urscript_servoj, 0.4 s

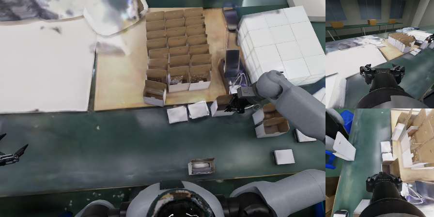R joints -126 -21 73 102 34 -15 -63, 396 -297 113, -1 34 -94, 100 3 0, 2. L joints 135 -40 -114 -92 -40 24 76, 306 584 257, 73 -40 -56, -48 -88 0, 102. Camera 96 24 1178, 30 -2 -95, -8 -100 0
servoj([-2.1970, -0.3739, 1.2777, 1.7865, 0.5925, -0.2594, -1.0924]) # right
rq_move(250) # right
servoj([2.3485, -0.6970, -1.9839, -1.6000, -0.7055, 0.4114, 1.3273]) # left
rq_move(0) # left

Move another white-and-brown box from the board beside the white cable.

servoj([-2.1041, -0.1290, 1.2135, 1.7422, 0.4120, -0.0981, -1.2490]) # right
rq_move(254) # right
